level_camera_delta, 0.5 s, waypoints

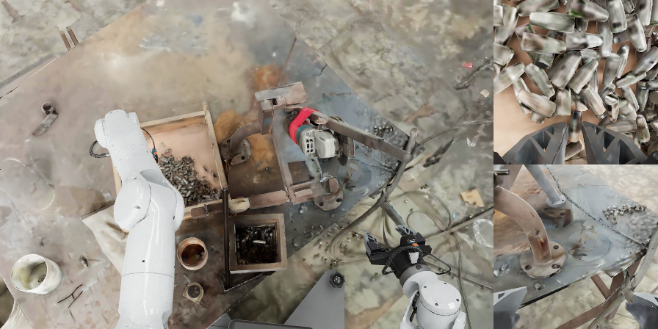R 371 1100 248, -16 59 79, 98 4 18, 79. L -306 1240 414, -1 96 -27, 27 -26 -93, 10. Camera 1267, 2 93 37, 100 -2 0

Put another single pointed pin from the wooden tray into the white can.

L500481505500500500492
